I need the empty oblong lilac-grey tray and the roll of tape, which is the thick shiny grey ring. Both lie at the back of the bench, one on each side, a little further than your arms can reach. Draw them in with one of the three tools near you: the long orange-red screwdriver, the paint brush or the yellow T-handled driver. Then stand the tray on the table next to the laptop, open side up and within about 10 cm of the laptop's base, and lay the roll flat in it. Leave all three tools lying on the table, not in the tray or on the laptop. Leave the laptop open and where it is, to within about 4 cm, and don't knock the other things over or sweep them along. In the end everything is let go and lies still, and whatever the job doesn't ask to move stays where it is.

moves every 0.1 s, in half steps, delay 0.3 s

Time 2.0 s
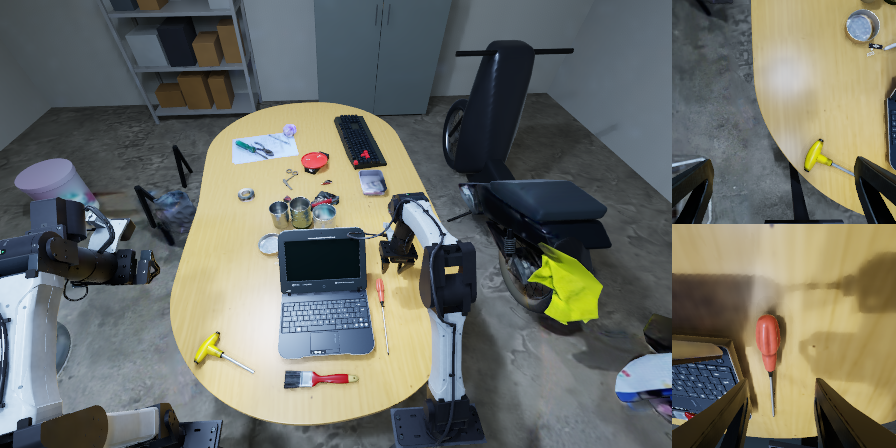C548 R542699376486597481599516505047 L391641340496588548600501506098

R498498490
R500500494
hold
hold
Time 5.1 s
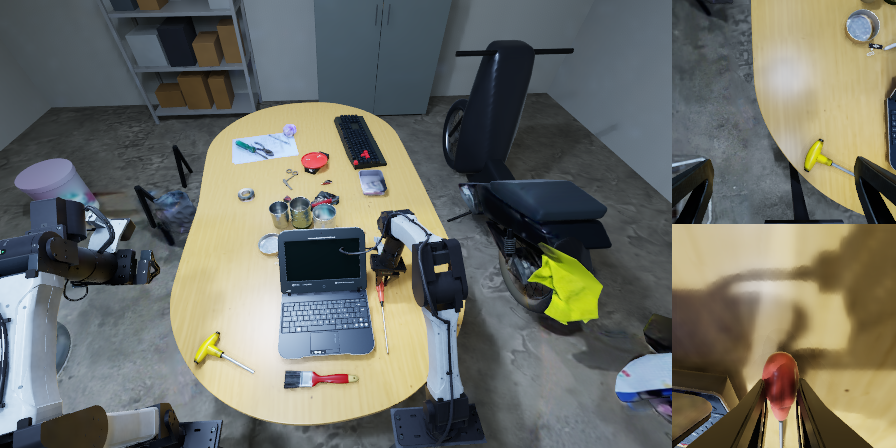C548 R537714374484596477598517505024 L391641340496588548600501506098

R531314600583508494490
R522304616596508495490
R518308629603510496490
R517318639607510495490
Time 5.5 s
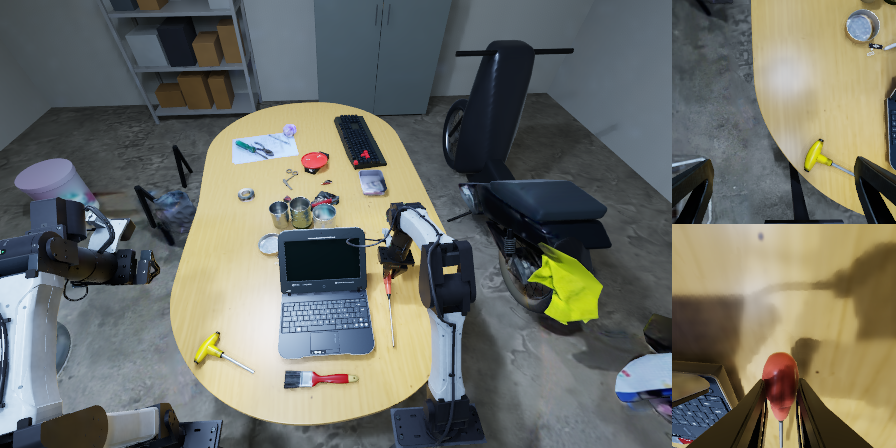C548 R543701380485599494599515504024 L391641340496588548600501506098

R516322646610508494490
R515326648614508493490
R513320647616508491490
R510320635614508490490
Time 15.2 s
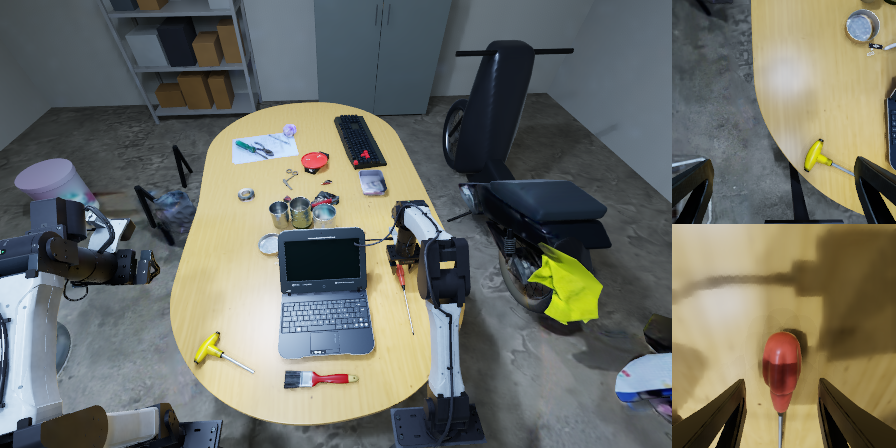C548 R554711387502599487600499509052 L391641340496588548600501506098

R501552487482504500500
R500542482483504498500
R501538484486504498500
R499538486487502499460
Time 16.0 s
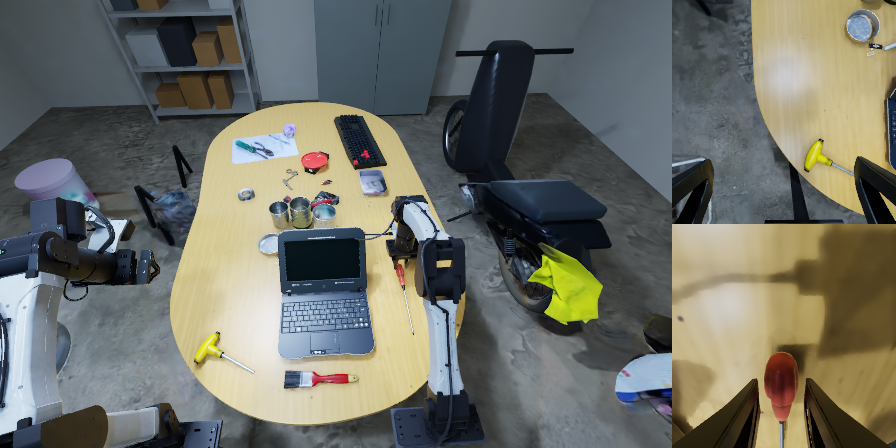C548 R554713390502599485600500507015 L391641340496588548600501506098

R499536480487500499500
R499536480487500499500
R499536480487500499500
R499526477487500499500
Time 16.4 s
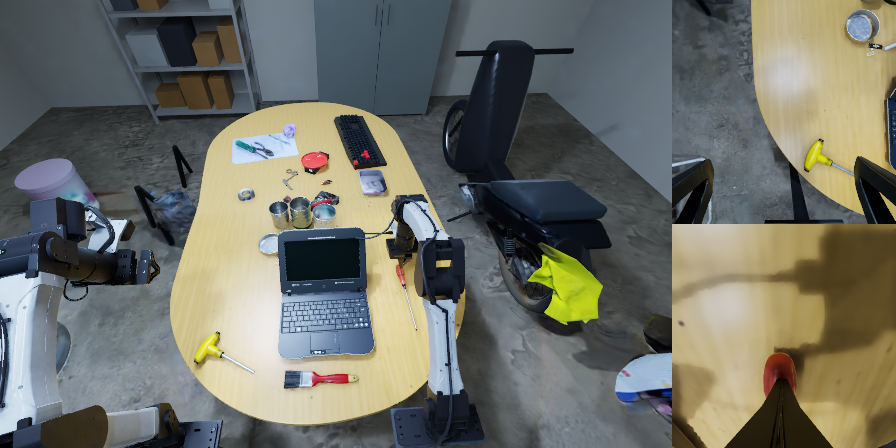C548 R554712391502599486600499507000 L391641340496588548600501506098

R499518472486500501500
R497492473490504502500
R497466473496506504500
R498426490512512511500
R501386511532518515500
R502346548560522520500
R504320582583522521500
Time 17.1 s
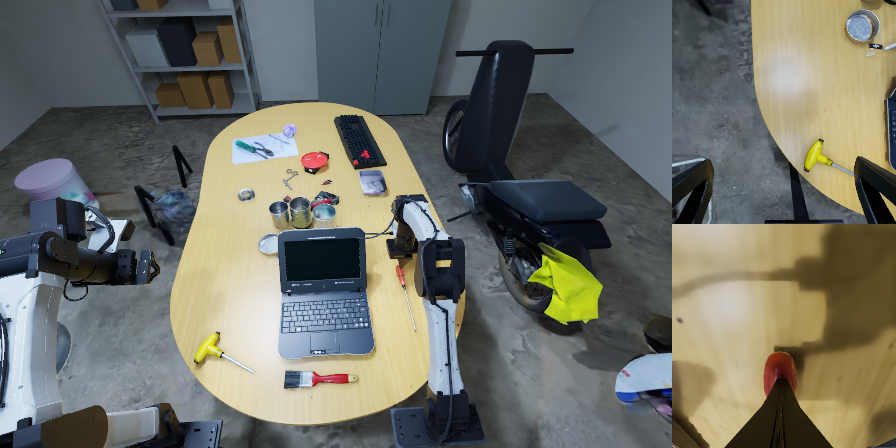C548 R554712389500599484600500504000 L391641340496588548600501506098

R500318608599518522500
R494330624603512520500
R485346630604504516500
R482348637608498511500
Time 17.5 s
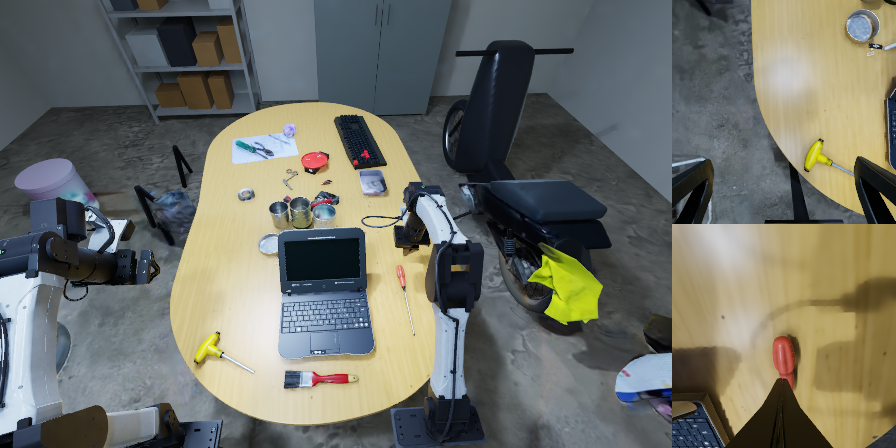C548 R556691396491599513599510494000 L391641340496588548600501506098

R479344634612494507500
R477328630616490503500
R476322616617486498500
R478318599616484494500
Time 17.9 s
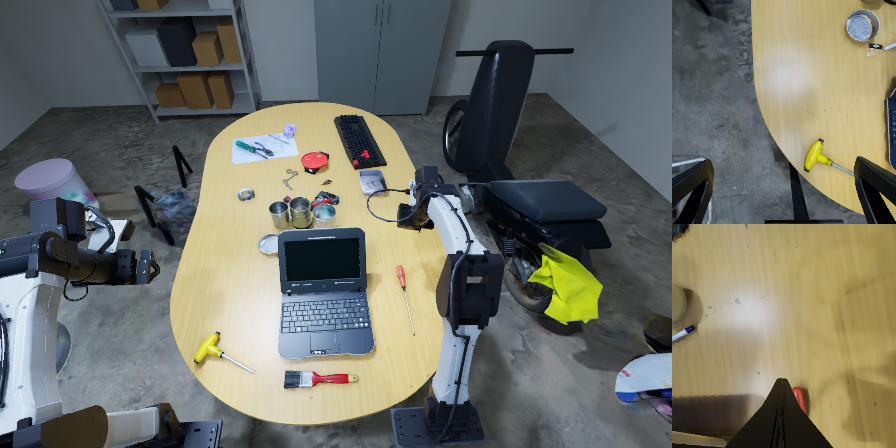C548 R554677411486585551598517498000 L391641340496588548600501506098

R483334573604486489500
R484344553594488488500
R489360533577490489500
R490372520563492490500
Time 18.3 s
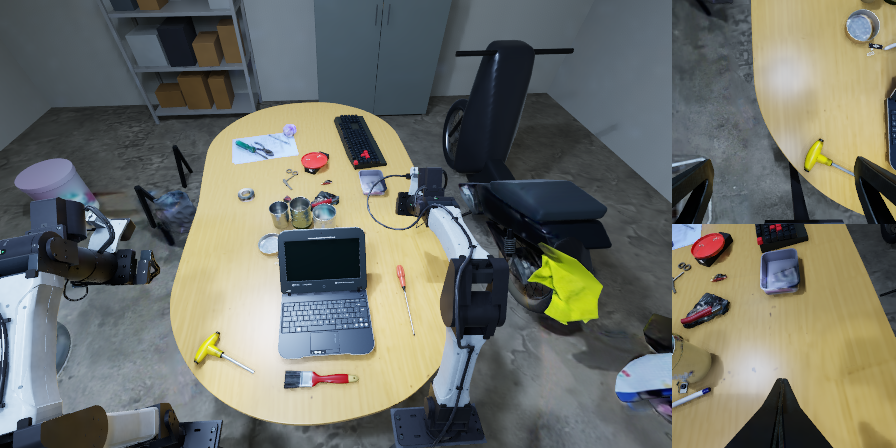C548 R553668423484561577598516508000 L391641340496588548600501506098

R492384509551494492500
R492394503541496494500
R493406496534496495500
R491412495530496497500
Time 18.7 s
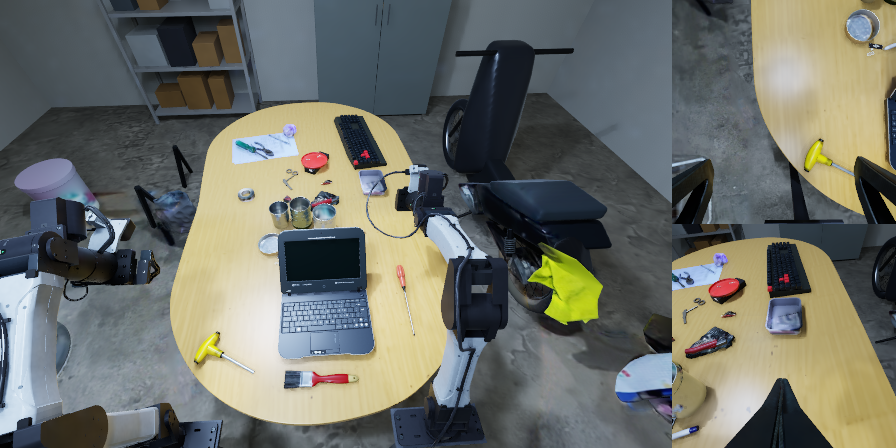C548 R553662429483542589599509514000 L391641340496588548600501506098

R493416493528496499500
R493424496525498499500
R493444499520498499500
R496474502511498499500
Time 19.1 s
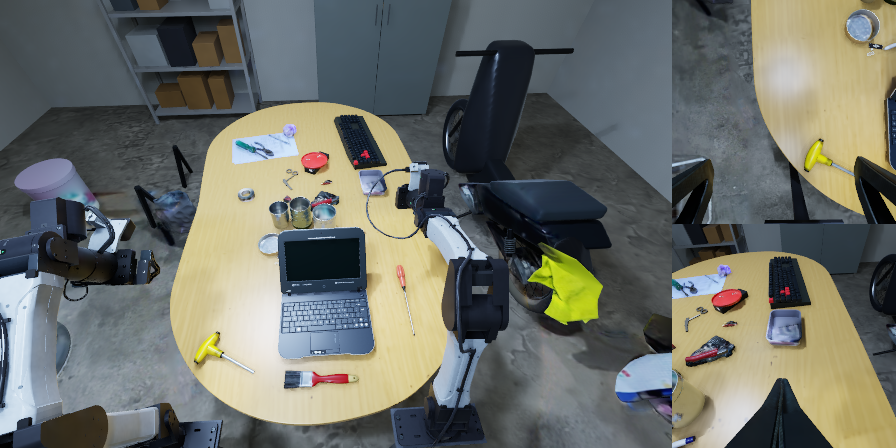C548 R553657429483536592598507516000 L391641340496588548600501506098

R494500503
R496514502
R499512501
R500512503
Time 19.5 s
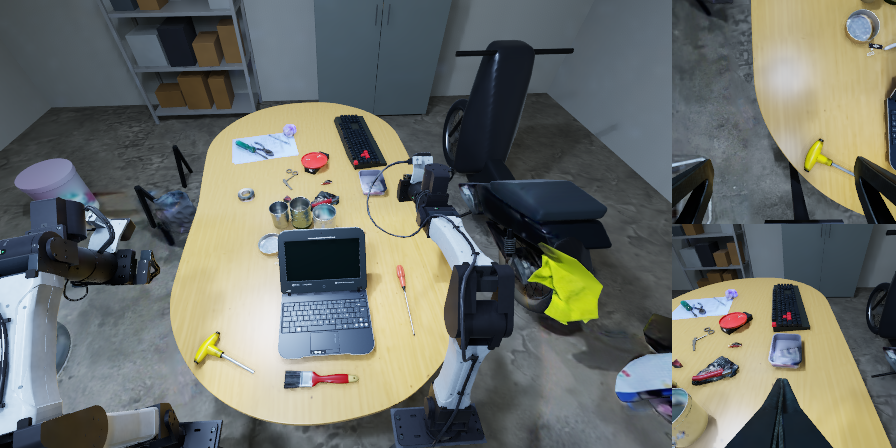C548 R552648429482527595598505517000 L391641340496588548600501506098

R500510503
R501510501
R501510501
R501510501
R500510503
R501510501
R500508503
R501510501
R501508501
R501508501
R500508503
R500508503
R501506501
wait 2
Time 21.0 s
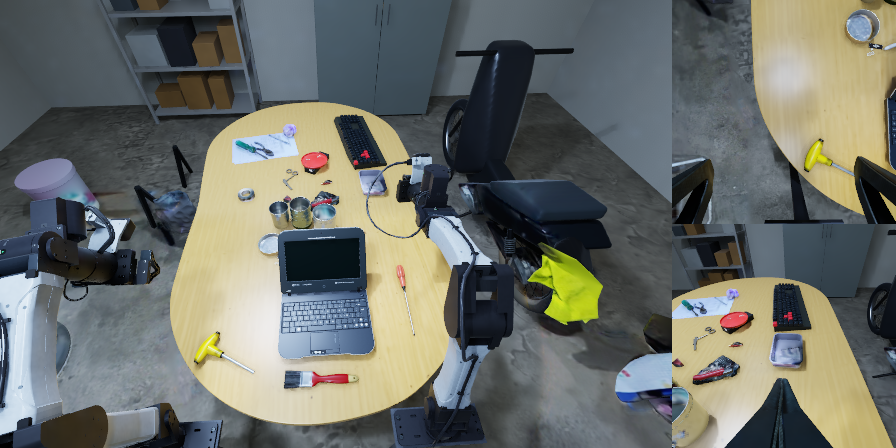C548 R552649429482528594598505518000 L391641340496588548600501506098

hold
R500496500
R501514496490502499540
R504530493480504498540
R508560483459506495540
R510578474443508494519
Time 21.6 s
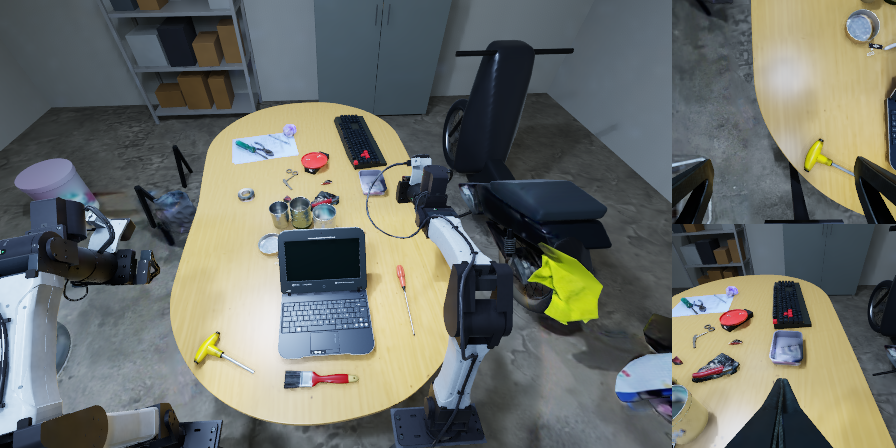C548 R552651429482529594598505518015 L391641340496588548600501506098

R516598458427510491512
R521618438414510487500
R526632418404510486500
R527638401400508485500
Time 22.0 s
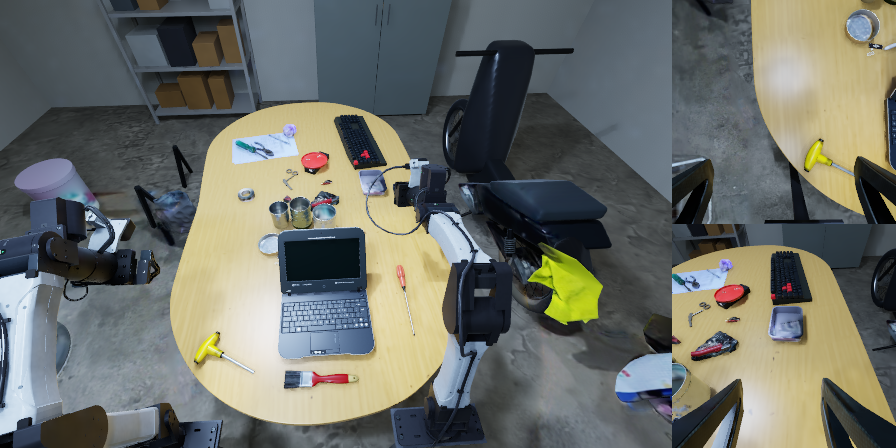C548 R553659427483549586599508515058 L391641340496588548600501506098

R524640384397506485500
R523636373396504484500
R516628363396502484500
R510620358399500484500
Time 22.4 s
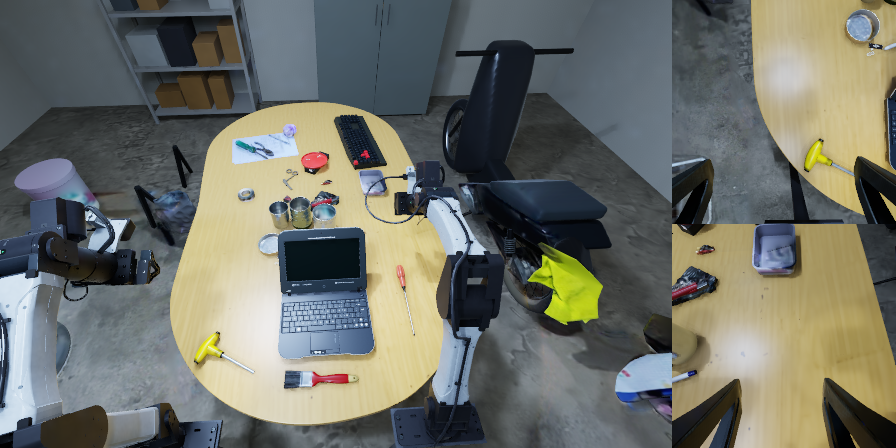C548 R555676418489581557599508507058 L391641340496588548600501506098

R500602360407498484500
R492586366414496485500
R489566393431494487500
R491554417447496487500
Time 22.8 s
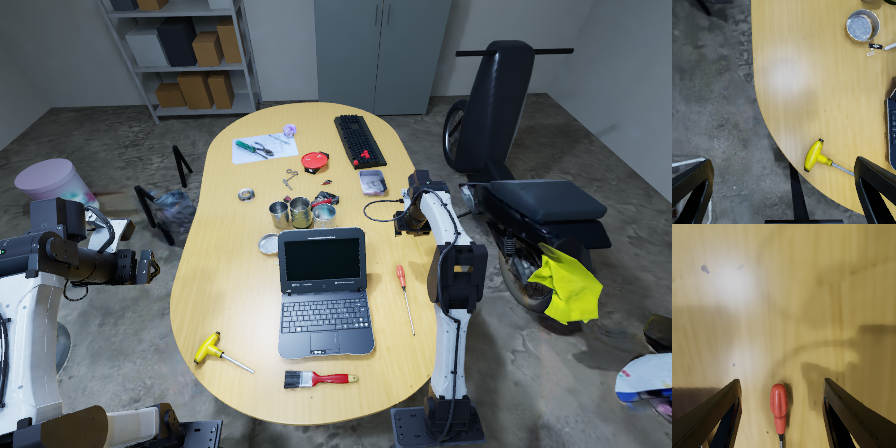C548 R557696402494599514600505503058 L391641340496588548600501506098

R498550442463498491500
R502550462475498491500
R506550473483500492500
R506554476487500494500
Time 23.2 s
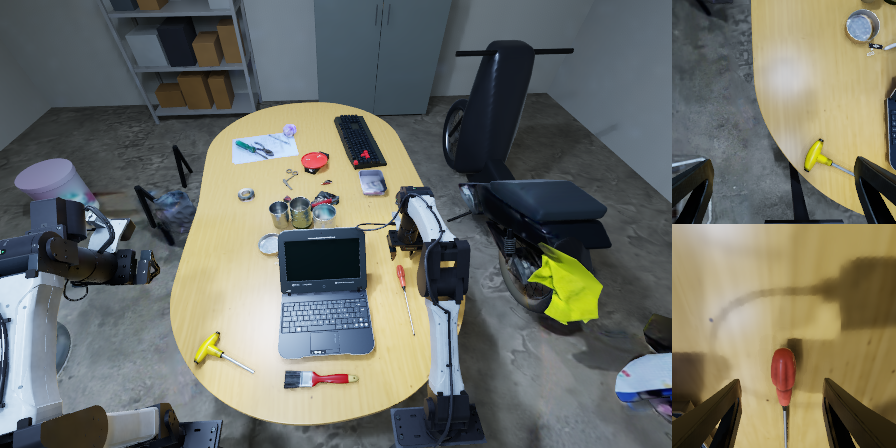C548 R554707392498599488600503505058 L391641340496588548600501506098

R503546479488500495500
R503536481488498495500
R503522484491498495500
R503514481491498495500
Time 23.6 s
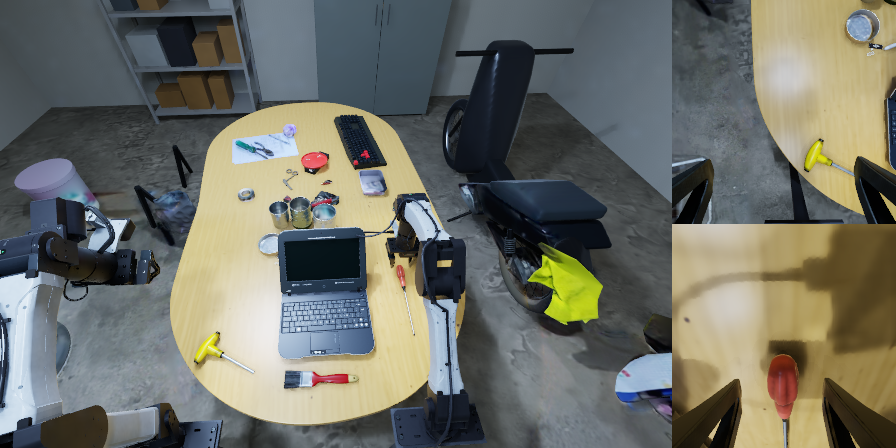C548 R554712390499599484600502505058 L391641340496588548600501506098

R503510481491498495500
R503506481491498495500
R502504480491498495500
R503504479490498496500
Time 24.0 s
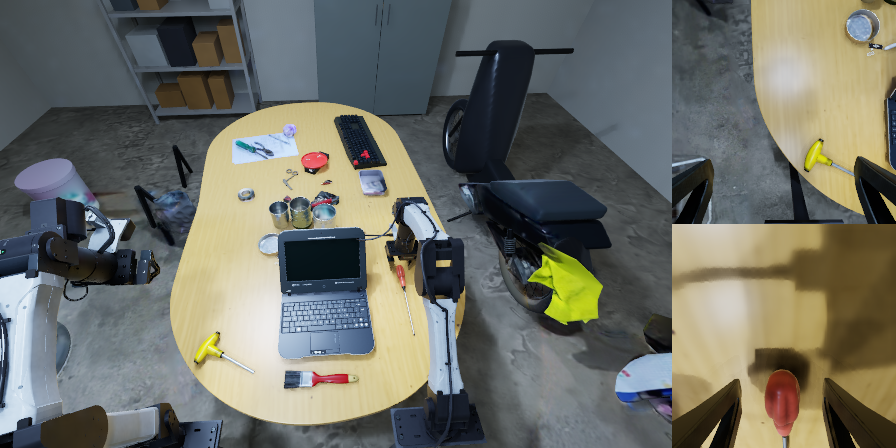C548 R554716390499599484600502505058 L391641340496588548600501506098

R502504480490500496500
R503504481491500498500
R502504486493500499500
R501504490
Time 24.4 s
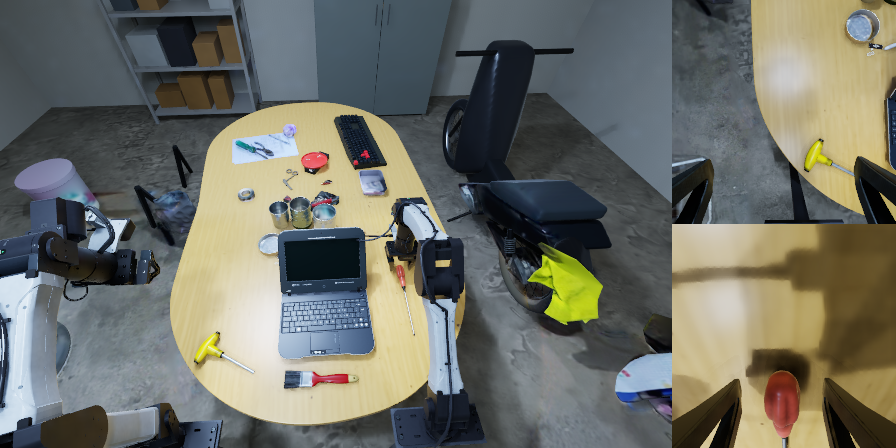C548 R554716390500599483600501506058 L391641340496588548600501506098

R501502496
hold
hold
hold
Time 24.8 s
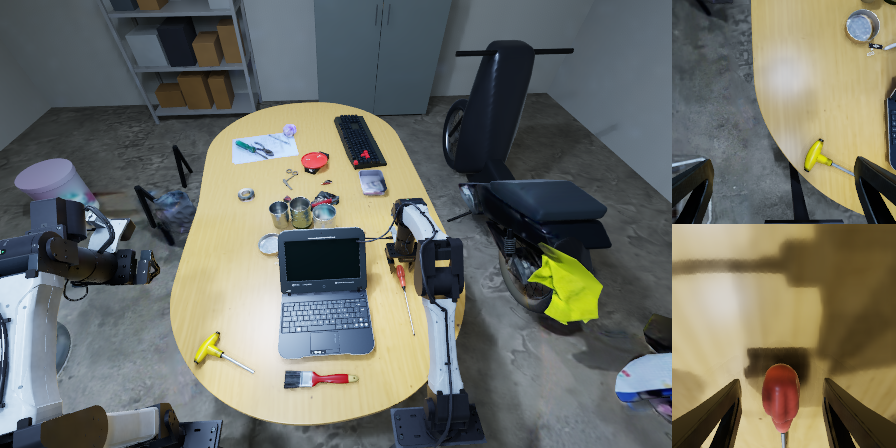C548 R554716388501598480600500506058 L391641340496588548600501506098

hold
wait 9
R499498501501500499460
R499498501501500499460
R500500500500500500460
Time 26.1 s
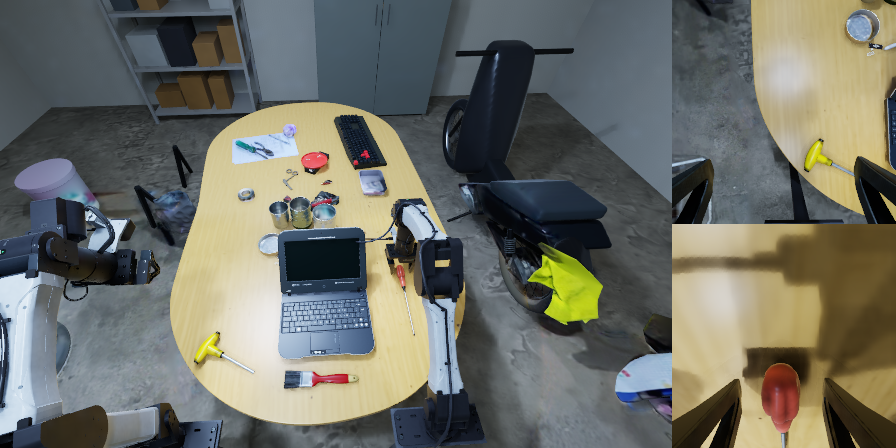C548 R554716388501598479600500506058 L391641340496588548600501506098

R500500500500500500475
R500500500500500500476
R500500500500500500476
hold
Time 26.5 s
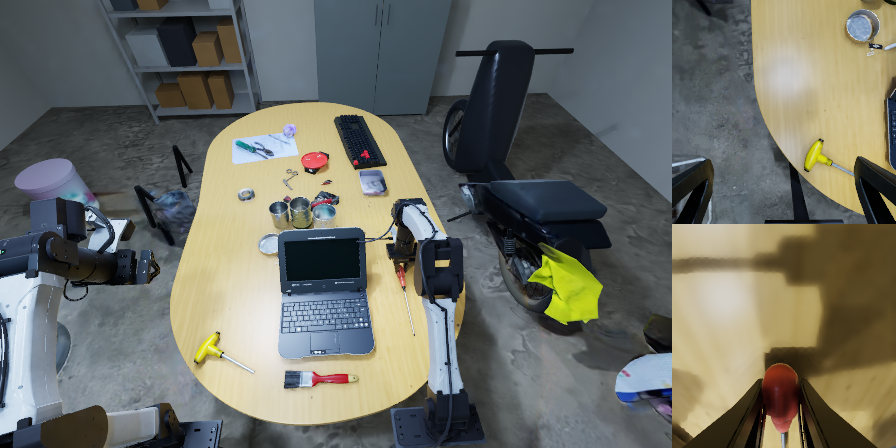C548 R554716388501598480600500506026 L391641340496588548600501506098

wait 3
R500490497
R500480492
R504452493506500500490
R508424494511500499490
R513382512531498498490
R519344530550496499490
R516318557572496498490
R514312580586494497490
R502326596595494497490
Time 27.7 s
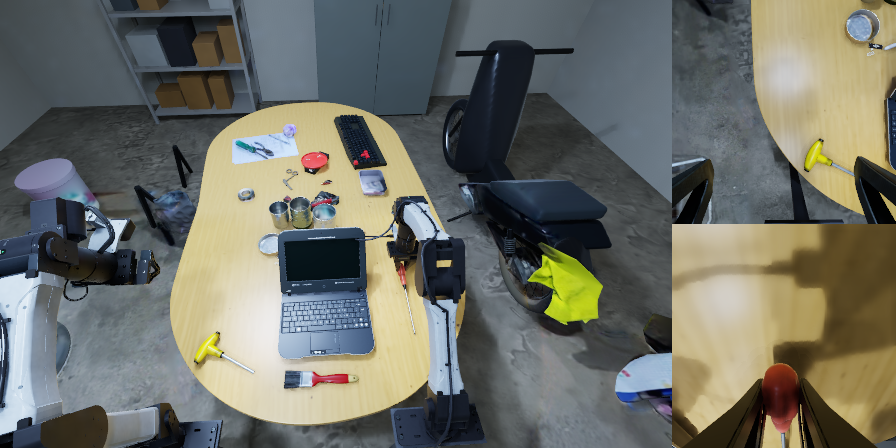C548 R555708389501599486600500506026 L391641340496588548600501506098

R490338607599492498490
R472348615602490498490
R457342625608490500490
R438336625612488501490
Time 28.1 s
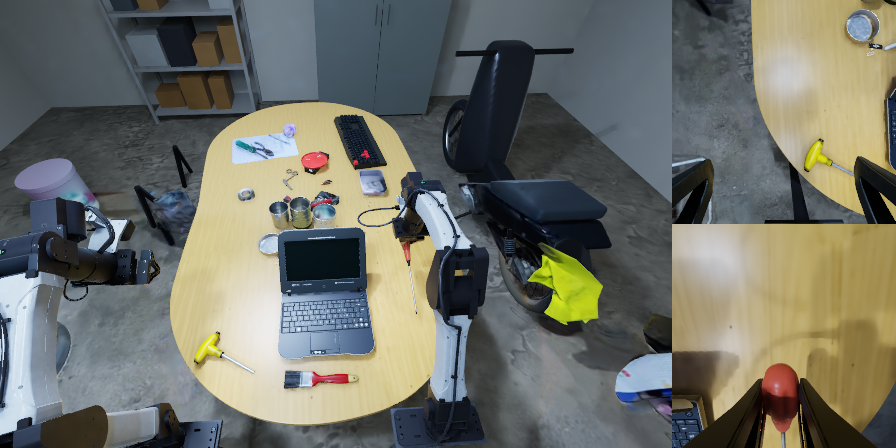C548 R555683399501596526600497507026 L391641340496588548600501506098

R431324621616488503490
R442326604612490504490
R452322589611494506490
R468336565597496506490
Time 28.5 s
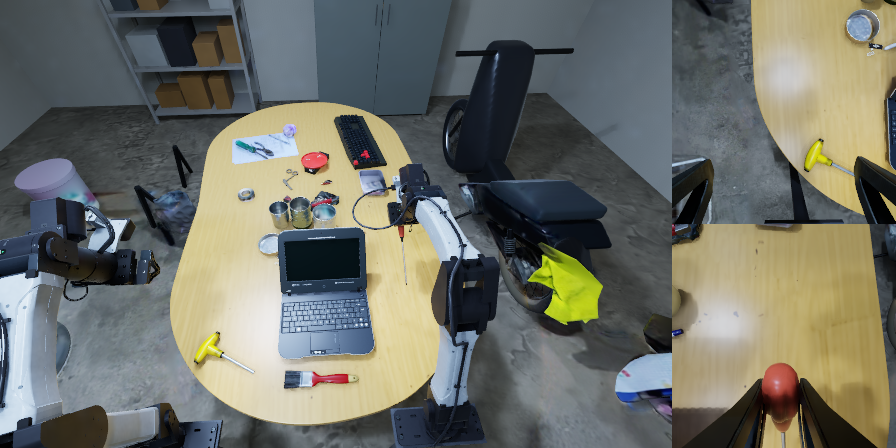C548 R548672413498578562599493511026 L391641340496588548600501506098

R480346546585500504490
R489360530568500505490
R494372516557502503490
R498384509545500503490
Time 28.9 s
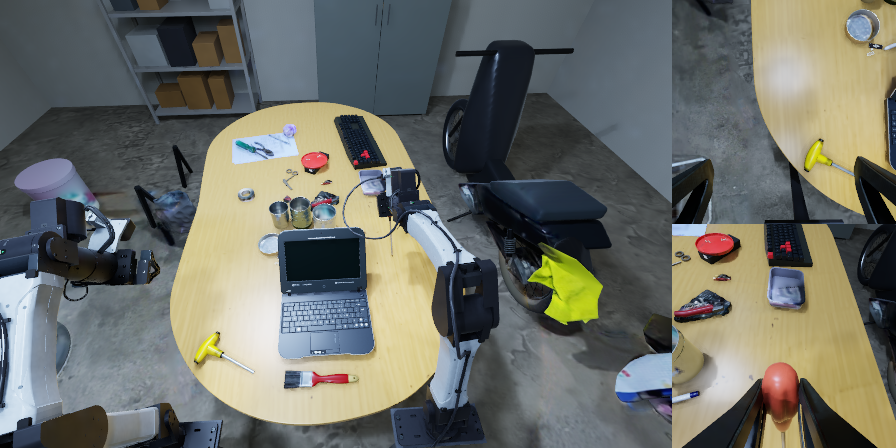C548 R541663423495554584599490512026 L391641340496588548600501506098

R499396501538500502490
R499404499533500503490
R498410496530500503490
R498418496527500503490
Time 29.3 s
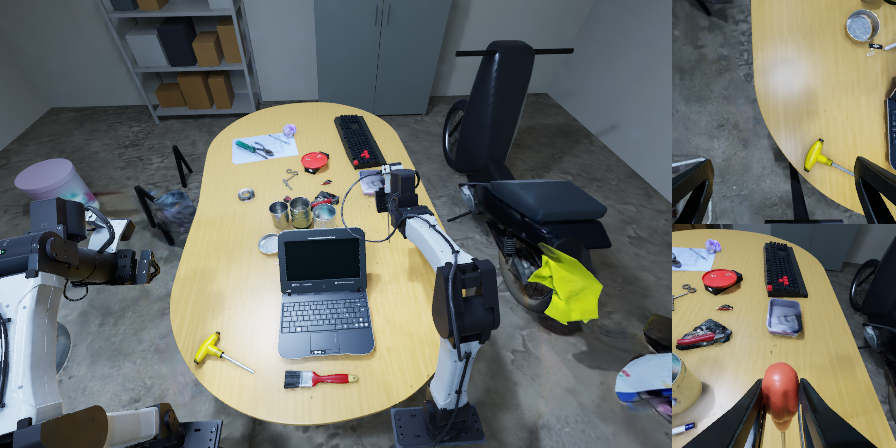C548 R541659426495544589599489511026 L391641340496588548600501506098

R499436499521500503490
R497464503514500502490
R499494504
R499512504
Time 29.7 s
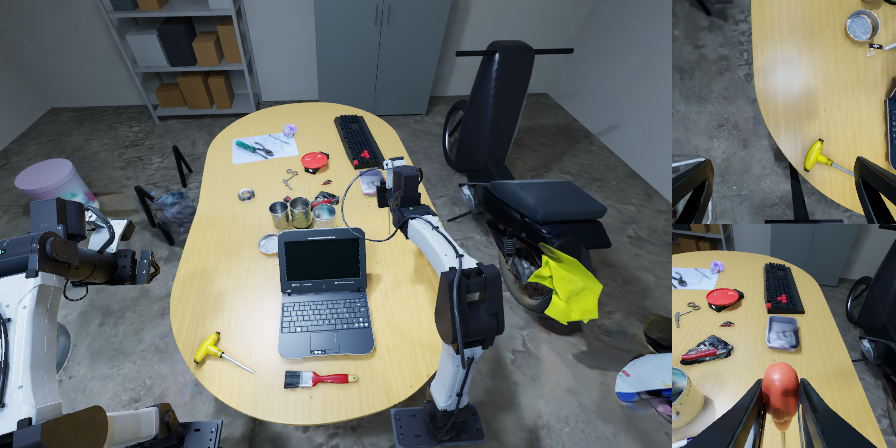C548 R541648425494534594599489510026 L391641340496588548600501506098

R499516504
R499512504
R499510504
R500510503
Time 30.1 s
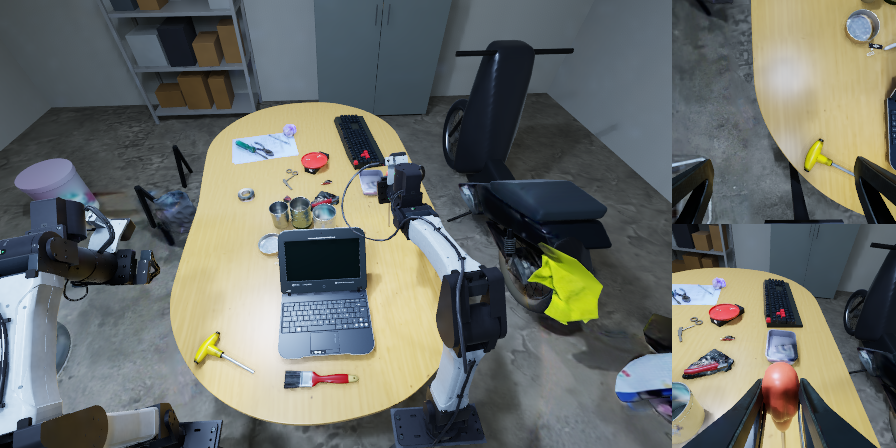C548 R541646425494530595599489510026 L391641340496588548600501506098

R500510503
R500510503
R500510503
R500510503
R500510503
R500508503
R500506503
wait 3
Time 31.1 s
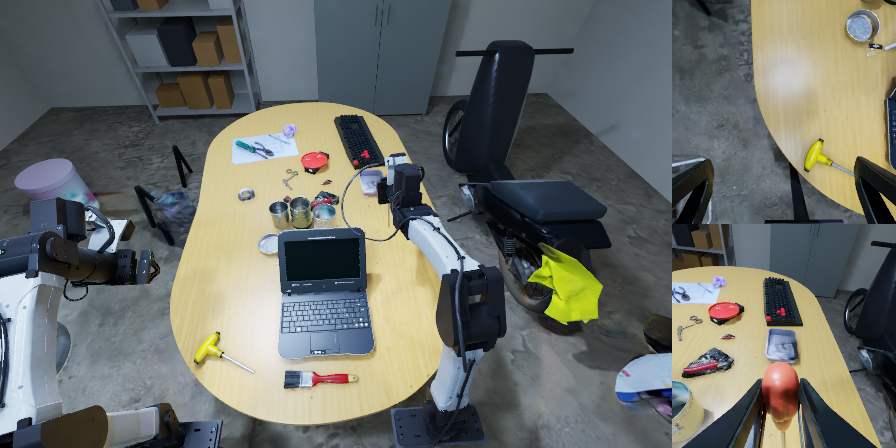C548 R540647426494531595599489510026 L391641340496588548600501506098

hold
R499492513506500503490
R499488528512500505490
R499482567523500510490
R499472596535498515490
R502470626545498519490
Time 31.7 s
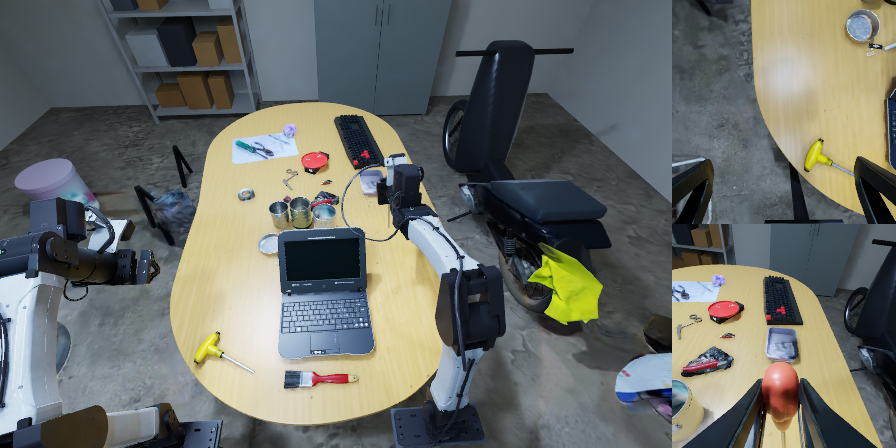C548 R540649427494531595599489510026 L391641340496588548600501506098

R510472638549496520490
R514474634552496520490
R513476623551496519490
R508476596546496515490
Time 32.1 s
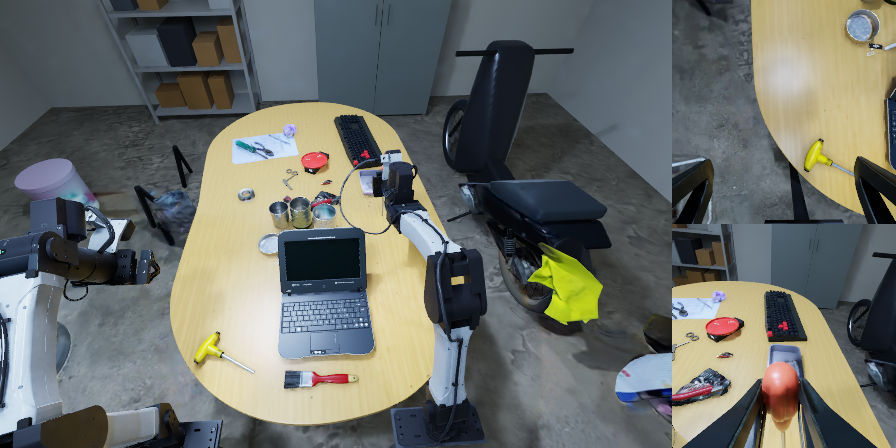C548 R539652445492518598599493509026 L391641340496588548600501506098

R504474576540494512490
R504474549532494510490
R506474535526496507490
R508482521519498506490
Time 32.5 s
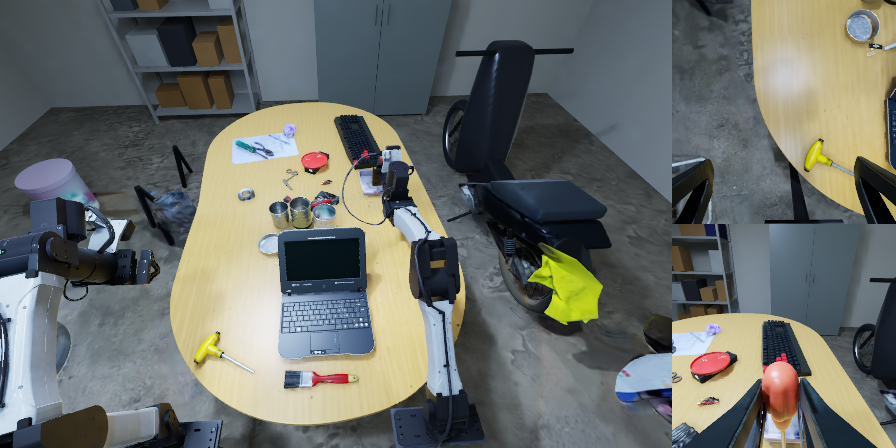C548 R540657464491499600600498509026 L391641340496588548600501506098

R509492517512498505490
R508512512507498504490
R508528512503498503490
R508538512
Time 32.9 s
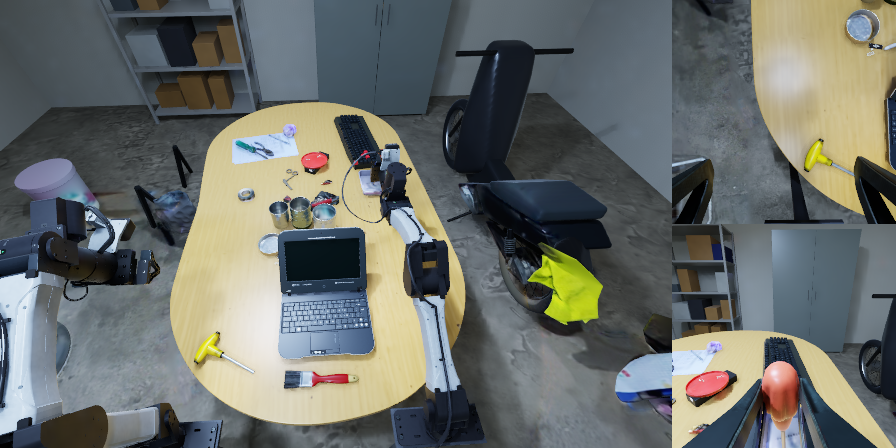C548 R540656469490491599600499510026 L391641340496588548600501506098

R509540514500500503490
R510524509
R511506502503500503490
R512488495
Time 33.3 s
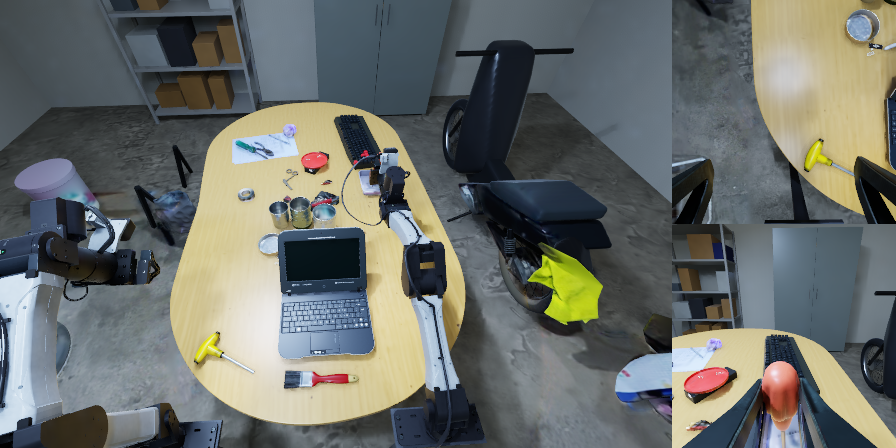C548 R539664471490492599599499510026 L391641340496588548600501506098

R514482488503500503490
R515482481
R517470472500500503490
R518468468493500502490
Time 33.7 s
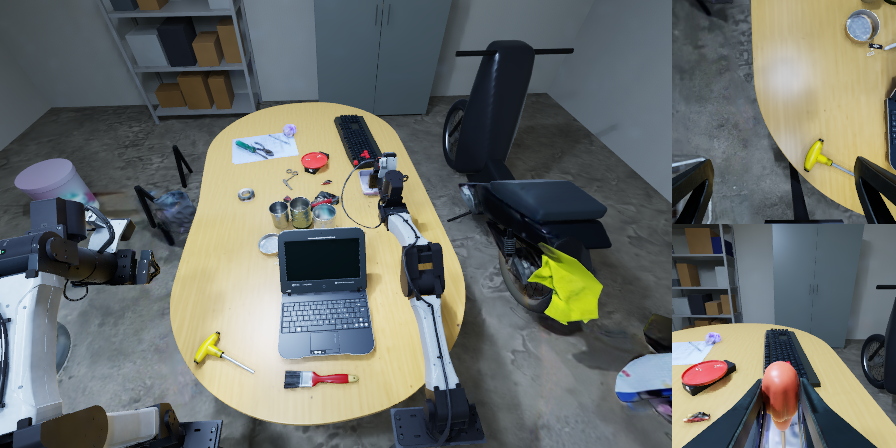C548 R539668471490493599599499510026 L391641340496588548600501506098

R518468465492500503490
R519470461487500502490
R518472457486500501490
R519472452479500500490
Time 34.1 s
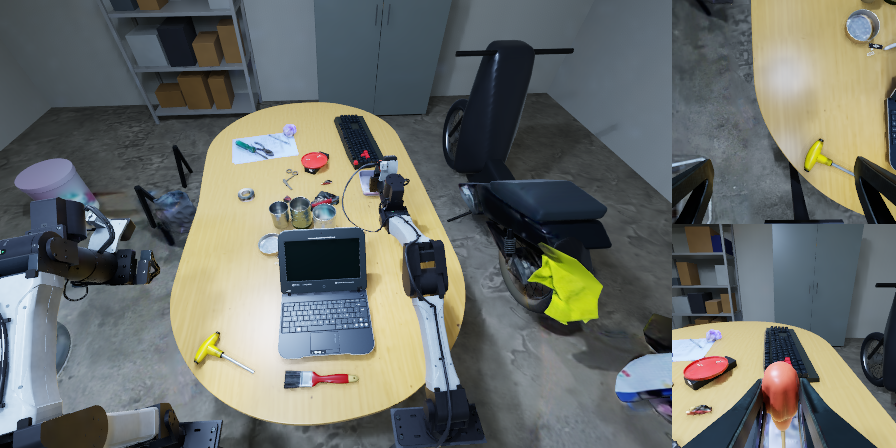C548 R540668468490495599599499510026 L391641340496588548600501506098

R519474449473500500490
R517474448467500497490
R517476445464500498490
R517480442463500499490
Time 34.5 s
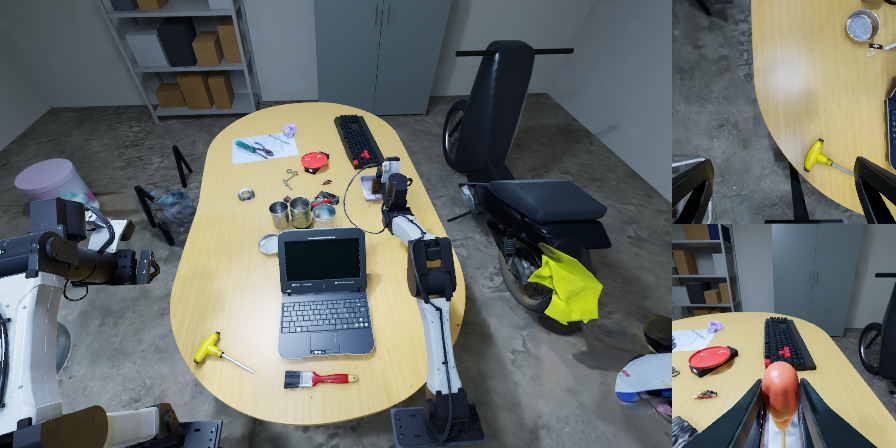C548 R541667461490504599599499510026 L391641340496588548600501506098

R517482440463500499490
R515482436466500499490
R515480433469500499490
R512478424476500500490
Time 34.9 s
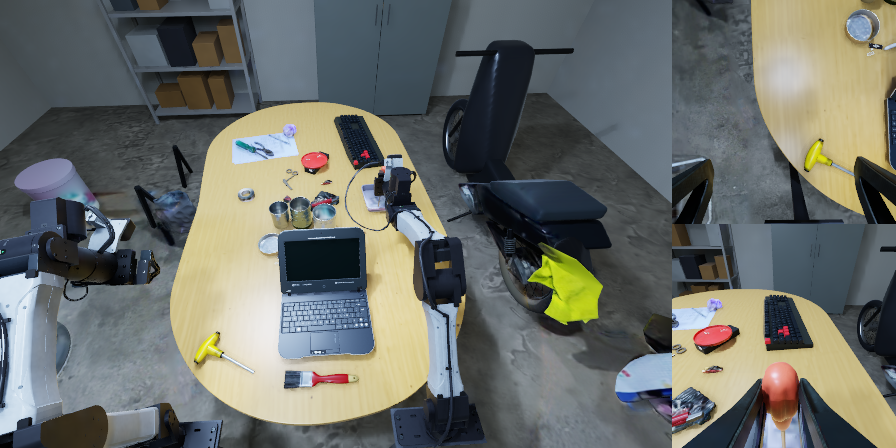C548 R542665456490519598599499510026 L391641340496588548600501506098

R511476419482500500490
R508476408489498498490
R506476401493498499490
R503476392496496499490
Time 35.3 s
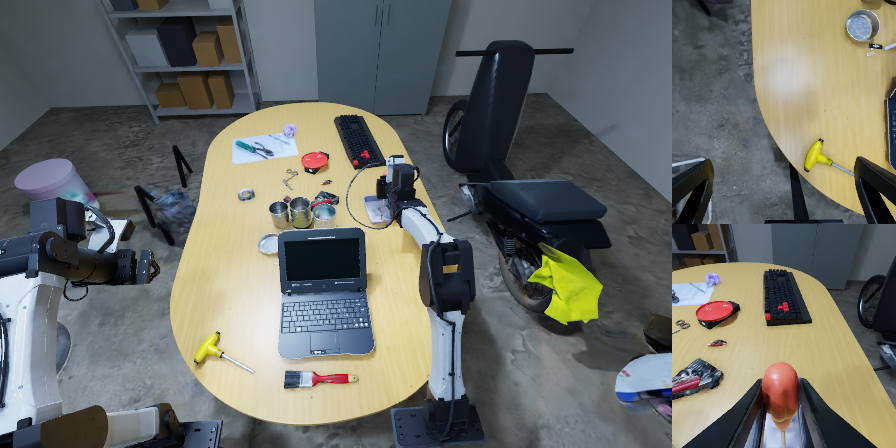C548 R543665445491535593599499511026 L391641340496588548600501506098

R501476391497496497490
R500476387497494497490
R495478383498494496490
R490478380498492496490
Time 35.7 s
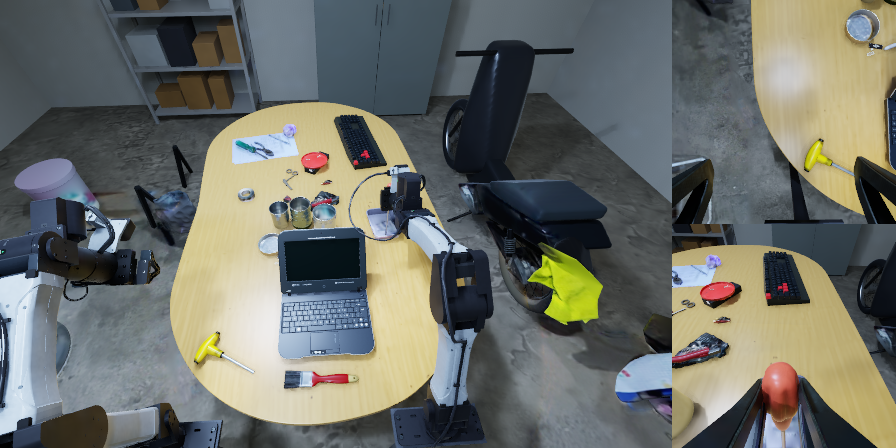C548 R545666430491541591599499511026 L391641340496588548600501506098

R487480377498490496490
R487480377498490496490
R489486375497490497490
R488492373496490496490
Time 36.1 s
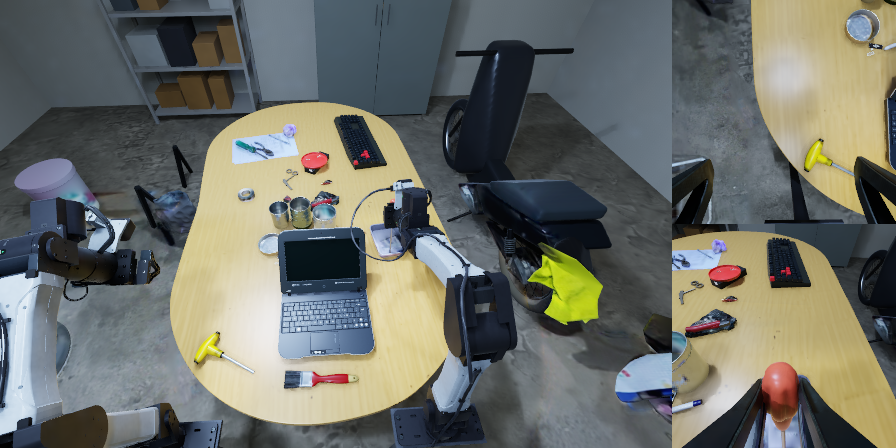C548 R545666411489544589599497514026 L391641340496588548600501506098

R487498375493488496490
R485502373491488495490
R486506372491486495490
R486512372491486495490
